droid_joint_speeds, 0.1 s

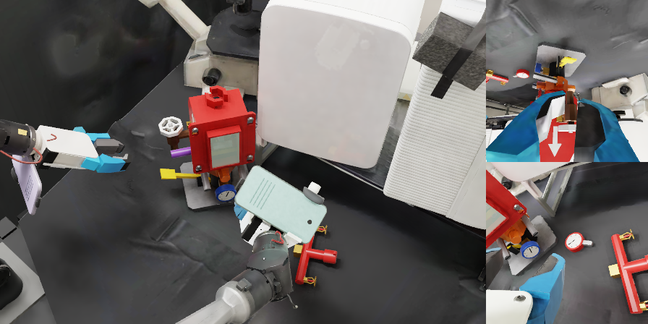R joints -6 69 -43 61 38 86, 369 -156 163, 70 41 -59, 19 -90 -40, 61. L joints -5 59 -59 -16 58 -20, 315 141 194, 65 -31 -69, 44 90 1, 18. Camera -191 -482 1119, 53 34 -78, 54 -84 0

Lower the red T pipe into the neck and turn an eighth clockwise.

[-0.04, -0.03, 0.02, -0.49, -0.15, 1.04, 0.60, 0.00, 0.00, 0.00, 0.00, 0.00, 0.00, 0.87]
